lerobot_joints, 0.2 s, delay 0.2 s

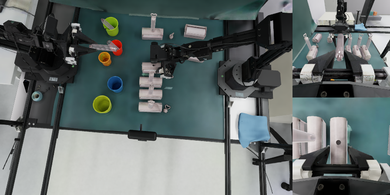R joints -1 4 34 -1 23 -4, 13 -47 72, 1 48 -88, 100 5 3, 45. L joints -4 -68 72 56 6 -57, 0 212 260, 1 -99 -15, -100 -1 1, 19. Camera -315 -9 901, 20 1 -98, 8 -100 1
{"right_j1.pos": -1.3, "right_j2.pos": 4.4, "right_j3.pos": 34.0, "right_j4.pos": -1.0, "right_j5.pos": 23.1, "right_j6.pos": -4.4, "right_grip.pos": 68, "left_j1.pos": -4.3, "left_j2.pos": -67.7, "left_j3.pos": 72.4, "left_j4.pos": 56.2, "left_j5.pos": 6.2, "left_j6.pos": -56.8, "left_grip.pos": 29}

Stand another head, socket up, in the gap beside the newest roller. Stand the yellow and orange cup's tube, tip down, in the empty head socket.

{"right_j1.pos": -1.4, "right_j2.pos": 5.1, "right_j3.pos": 33.0, "right_j4.pos": -0.7, "right_j5.pos": 22.0, "right_j6.pos": -4.5, "right_grip.pos": 0, "left_j1.pos": -4.3, "left_j2.pos": -67.7, "left_j3.pos": 72.4, "left_j4.pos": 56.2, "left_j5.pos": 6.2, "left_j6.pos": -56.8, "left_grip.pos": 0}
